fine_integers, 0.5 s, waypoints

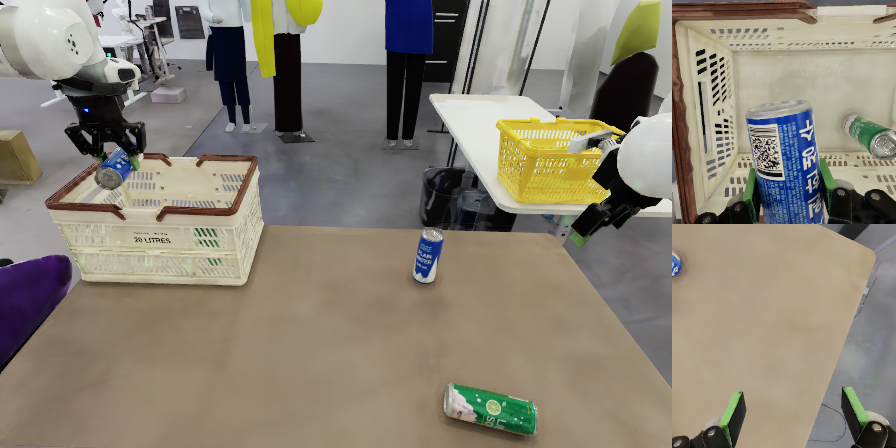R 465 -456 217, 30 -4 -95, 40 -90 17, 88. L 611 475 253, 14 2 -99, 13 -99 -1, 54. Camera -89 15 612, 82 0 -58, 2 -100 2
46510,-45569,21722,29272,6629,4414,8759,61128,47513,25308,-31126,-1962,-2138,5365

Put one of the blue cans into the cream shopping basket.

46501,-45569,21722,29269,6646,4402,8760,62624,49476,10377,-31130,-1943,-2170,1386
